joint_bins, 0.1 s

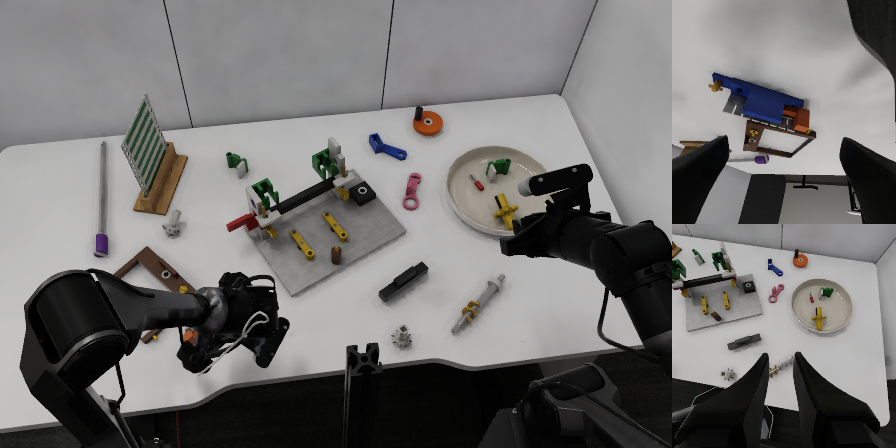R joints 15 37 -47 -1 58 0, 194 -271 297, 69 15 -71, 21 -98 -1, 21. L joints -61 92 -39 39 61 33, 196 195 83, 37 43 -82, -85 51 -12, 99. Camera -291 43 1039, 57 -6 -82, -10 -99 0

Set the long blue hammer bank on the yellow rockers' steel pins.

128 128 128 128 128 128 57 124 130 129 133 127 132 255
